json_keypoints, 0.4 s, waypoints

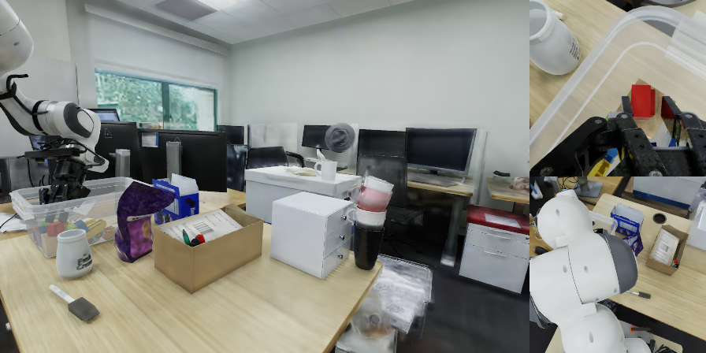R 365 248 95, -44 -39 -81, -54 84 -11, 34. Camera 138 -597 360, 81 56 -19, 57 -82 3
{"arm": {"points": [417.7, 294.4, 192.5, 380.1, 225.3, 98.0, 350.8, 270.8, 92.1]}}

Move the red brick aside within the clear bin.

{"arm": {"points": [412.2, 289.2, 178.5, 374.5, 219.2, 84.5, 344.7, 264.4, 78.7]}}
